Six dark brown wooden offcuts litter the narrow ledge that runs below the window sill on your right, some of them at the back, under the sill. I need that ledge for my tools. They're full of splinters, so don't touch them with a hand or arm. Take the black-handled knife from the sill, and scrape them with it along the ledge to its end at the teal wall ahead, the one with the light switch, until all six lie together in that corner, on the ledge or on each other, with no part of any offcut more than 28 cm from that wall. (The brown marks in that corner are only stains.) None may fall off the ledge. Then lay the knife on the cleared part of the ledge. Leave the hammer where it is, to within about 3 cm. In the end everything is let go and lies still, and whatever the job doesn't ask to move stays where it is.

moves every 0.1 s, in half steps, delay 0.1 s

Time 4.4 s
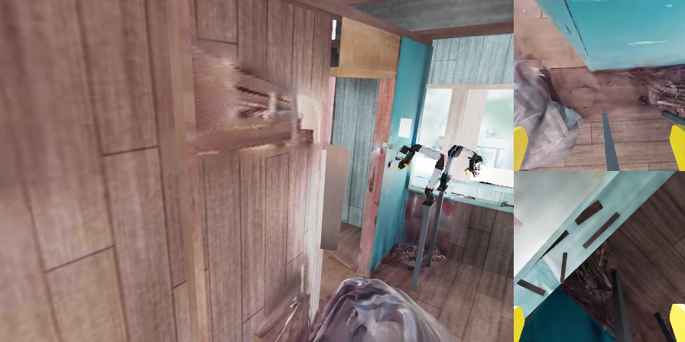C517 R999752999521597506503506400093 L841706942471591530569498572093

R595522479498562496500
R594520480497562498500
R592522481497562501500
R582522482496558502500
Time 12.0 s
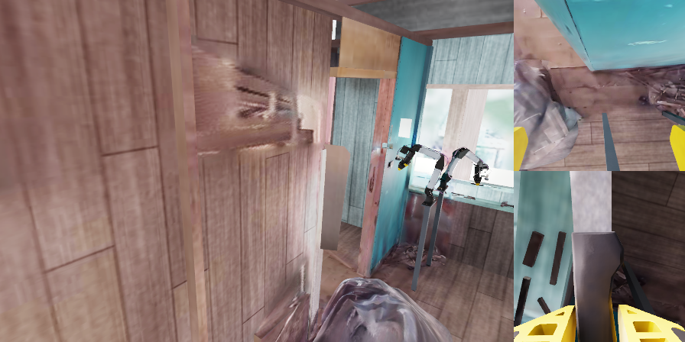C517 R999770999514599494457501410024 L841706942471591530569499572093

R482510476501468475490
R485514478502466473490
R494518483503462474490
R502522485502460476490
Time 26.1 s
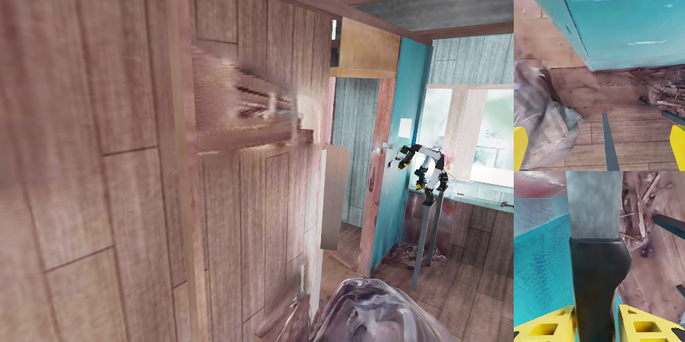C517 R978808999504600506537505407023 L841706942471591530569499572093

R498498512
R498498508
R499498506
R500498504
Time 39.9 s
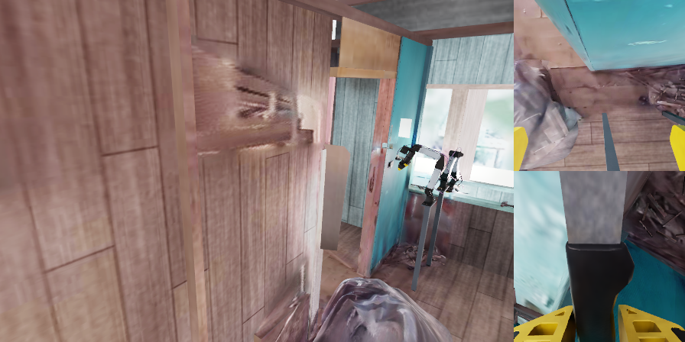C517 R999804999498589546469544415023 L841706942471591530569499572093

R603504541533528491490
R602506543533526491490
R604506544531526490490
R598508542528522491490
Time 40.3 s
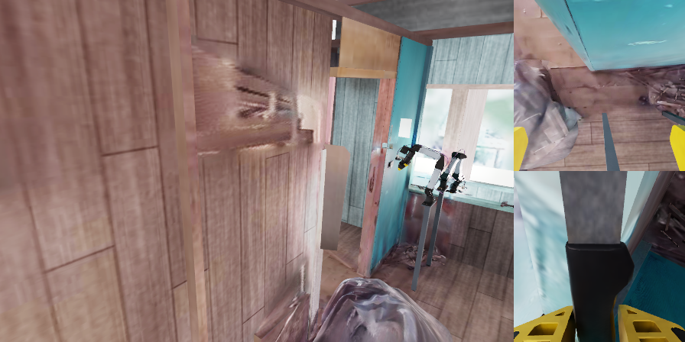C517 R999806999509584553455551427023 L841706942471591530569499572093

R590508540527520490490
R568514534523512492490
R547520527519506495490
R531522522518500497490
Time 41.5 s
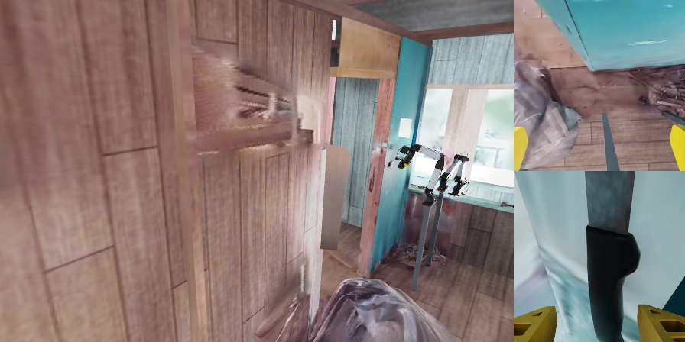C517 R999811999515581556447555435051 L841706942471591530569499572093

R451424456511492493509
R444416449508492493538
R438412451507490495534
R458436476508488498517
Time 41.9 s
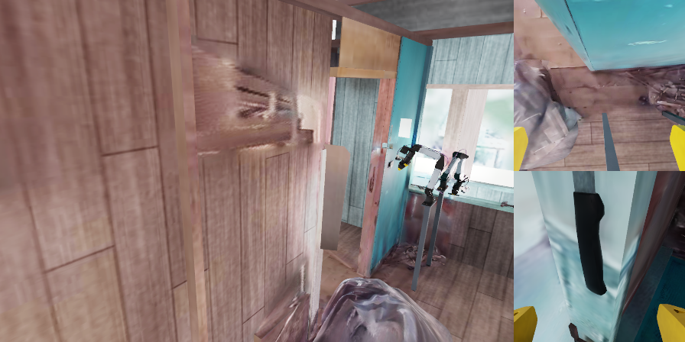C517 R999800999518581556447556436084 L841706942471591530569499572093

R477466496508488498500
R483496509508488502500
R485502510508490502500
R491500511509490501500
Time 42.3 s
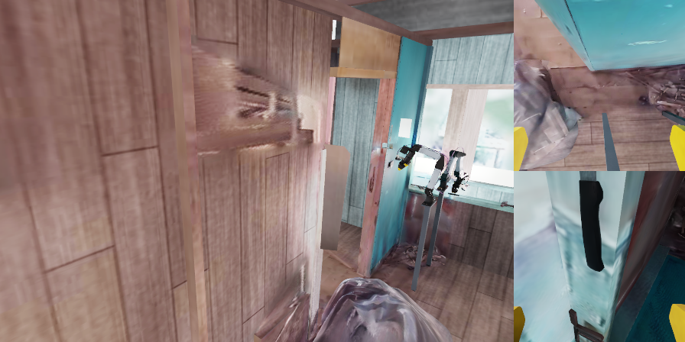C517 R999794999518581556448556435093 L841706942471591530569499572093

R495498513510490499500
R497498510509492501500
R499502506506496501500
R502502504
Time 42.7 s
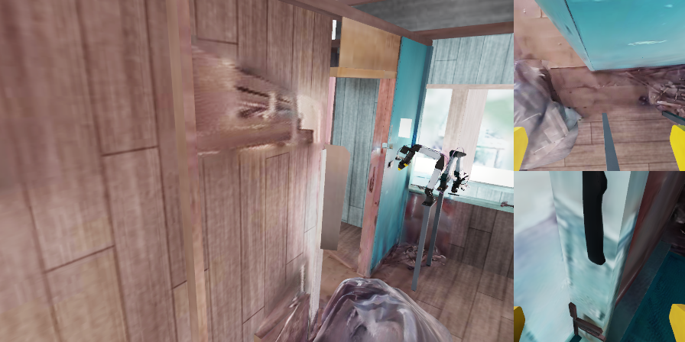C517 R999793999515579559450558435093 L841706942471591530569499572093

R505500503
R508498502
R509498501
R509498501
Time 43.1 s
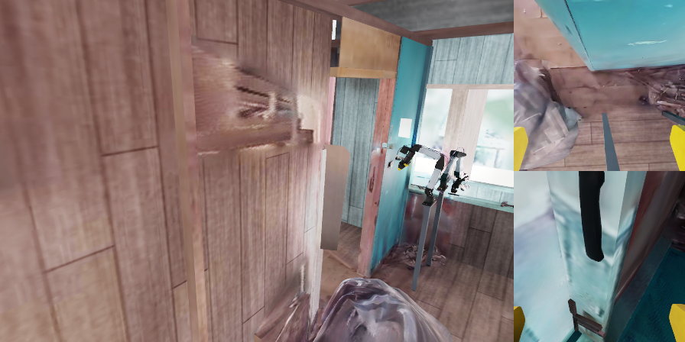C517 R999794999514579560450558436093 L841706942471591530569499572093

R509498501
R508496502
R508498502
R506498501
R506498501
R504498500
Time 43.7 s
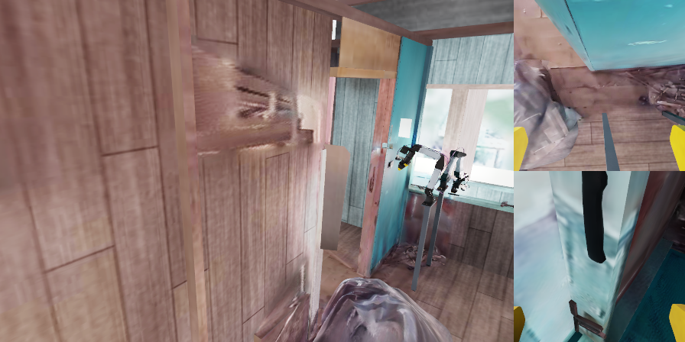C517 R999793999515578560451559436093 L841706942471591530569499572093

hold
hold
hold
hold
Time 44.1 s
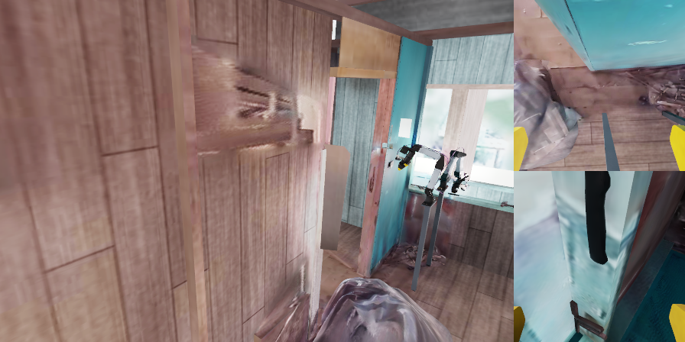C517 R999793999515578560451559436093 L841706942471591530569499572093

hold
hold
hold
hold
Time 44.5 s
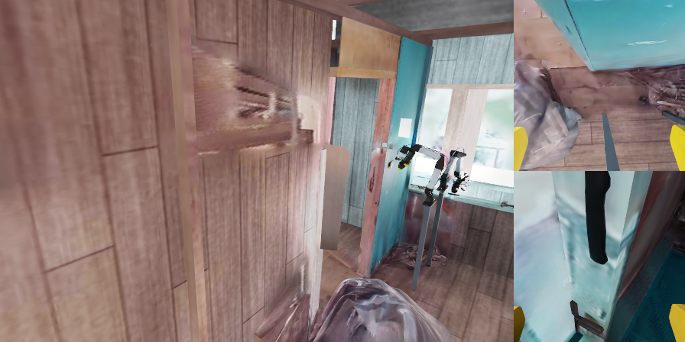C517 R999793999515578560451559436093 L841706942471591530569499572093

hold
hold
hold
hold
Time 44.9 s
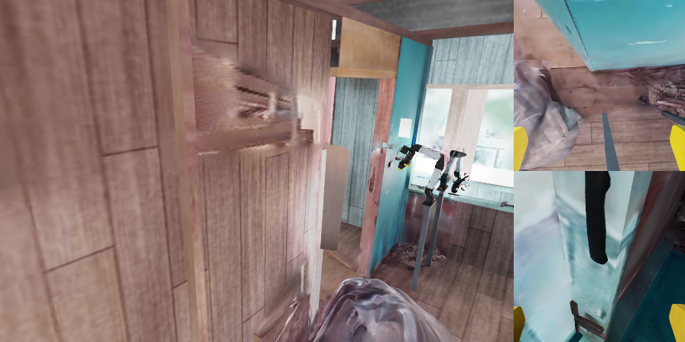C517 R999793999515578560451559436093 L841706942471591530569499572093

hold
hold
hold
hold
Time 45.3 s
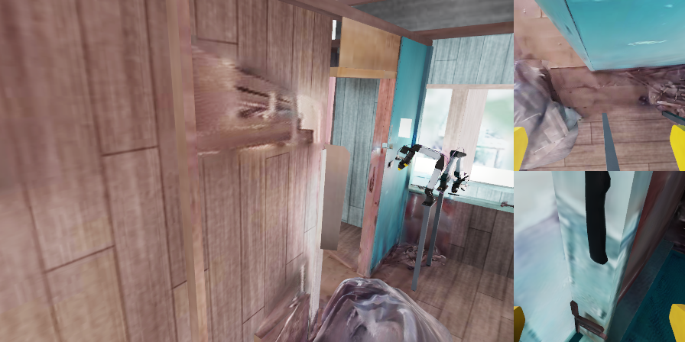C517 R999793999515578560451559436093 L841706942471591530569499572093

done
